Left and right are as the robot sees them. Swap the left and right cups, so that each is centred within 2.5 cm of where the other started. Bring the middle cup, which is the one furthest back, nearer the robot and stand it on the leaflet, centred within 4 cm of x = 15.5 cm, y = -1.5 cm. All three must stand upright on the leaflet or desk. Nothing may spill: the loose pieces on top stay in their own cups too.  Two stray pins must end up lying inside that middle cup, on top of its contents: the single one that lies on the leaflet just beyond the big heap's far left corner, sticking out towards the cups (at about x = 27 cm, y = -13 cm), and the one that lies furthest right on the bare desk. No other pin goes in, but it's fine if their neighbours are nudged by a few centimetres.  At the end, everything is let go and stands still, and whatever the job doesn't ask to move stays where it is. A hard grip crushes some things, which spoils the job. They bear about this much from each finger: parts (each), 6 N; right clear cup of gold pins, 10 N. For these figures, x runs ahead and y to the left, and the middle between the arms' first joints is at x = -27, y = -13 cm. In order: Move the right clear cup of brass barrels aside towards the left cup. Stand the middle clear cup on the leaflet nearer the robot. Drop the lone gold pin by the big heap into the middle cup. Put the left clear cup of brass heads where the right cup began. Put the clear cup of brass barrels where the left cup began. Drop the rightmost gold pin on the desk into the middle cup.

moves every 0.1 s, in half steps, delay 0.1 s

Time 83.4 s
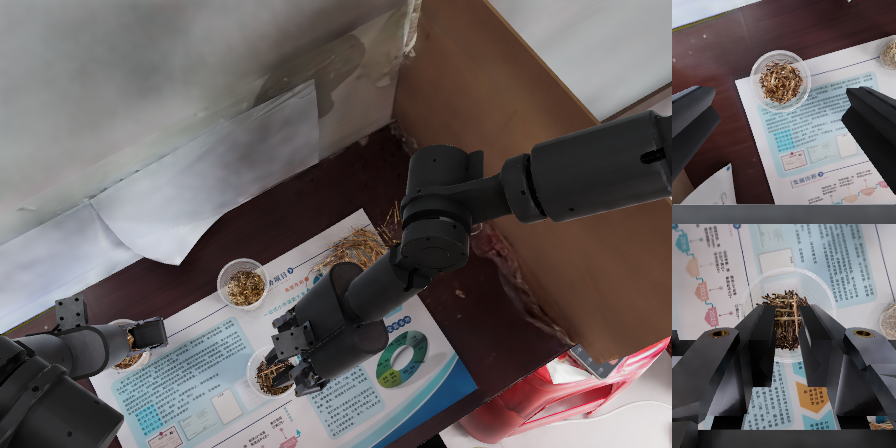C570 R476726285456588484466501594015e574612312 L429709289493597525597501526076e413599207

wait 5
R500492500
R500482500
R502462501
R505444503
R508440507502500501508
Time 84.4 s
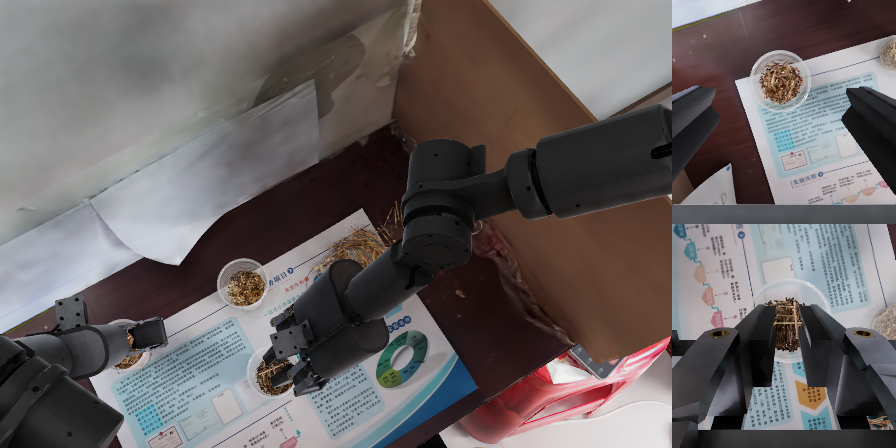C570 R476719285456588484466500594015e575608312 L429709289493597525597501526076e413599207

R509438508502500501508
R506454506500500500507
R502472504
R501488503
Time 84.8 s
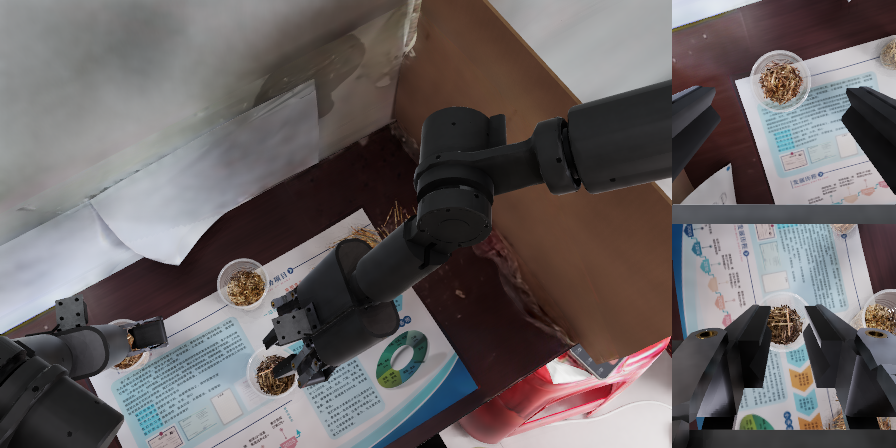C570 R478709286456588484466500594022e578601312 L429709289493597525597501526076e413599207

hold
hold
hold
hold
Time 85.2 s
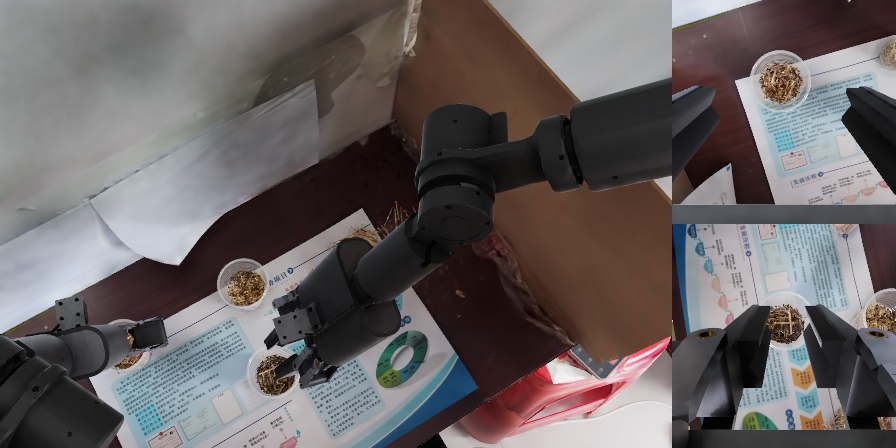C570 R478709286456588484466500594022e578601312 L429709289493597525597501526076e413599207

hold
hold
hold
hold
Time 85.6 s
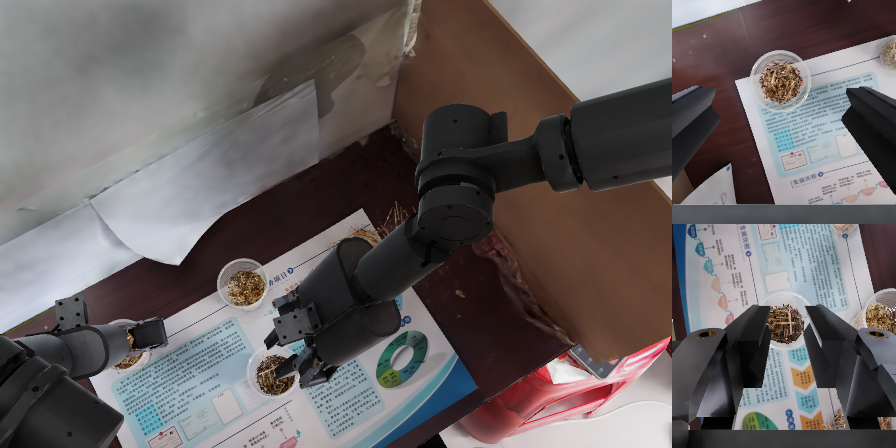C570 R478709286456588484466500594022e578601312 L429709289493597525597501526076e413599207

hold
hold
hold
hold
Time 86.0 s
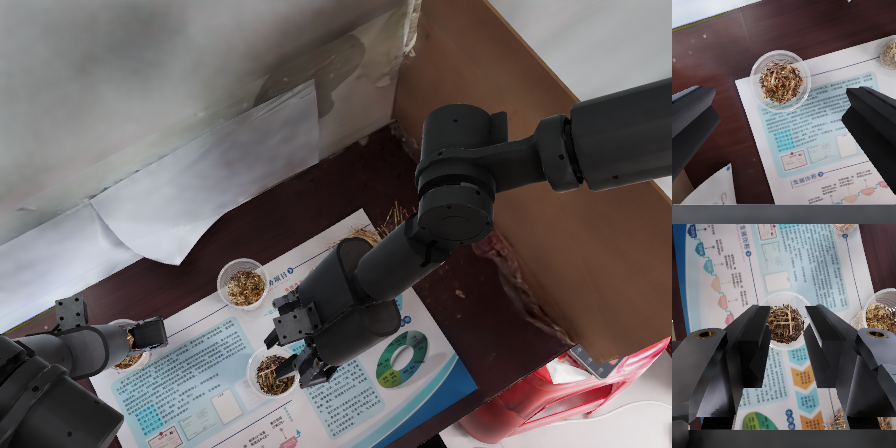C570 R478709286456588484466500594022e578601312 L429709289493597525597501526076e413599207

hold
hold
hold
hold
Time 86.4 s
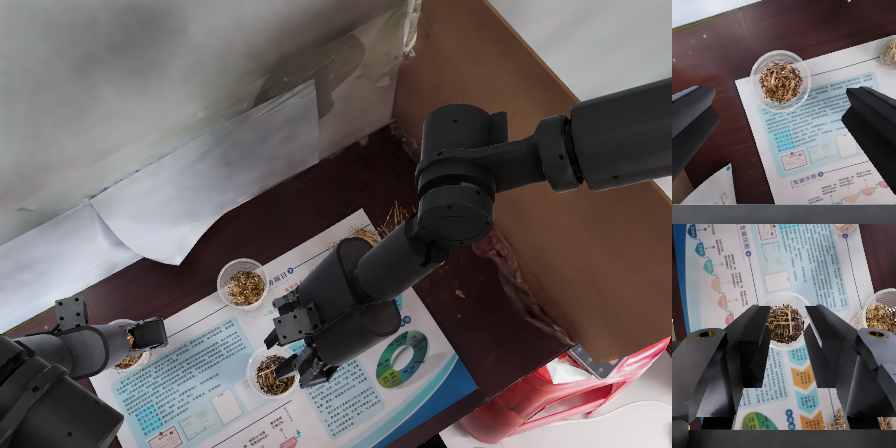C570 R478709286456588484466500594022e578601312 L429709289493597525597501526076e413599207

done
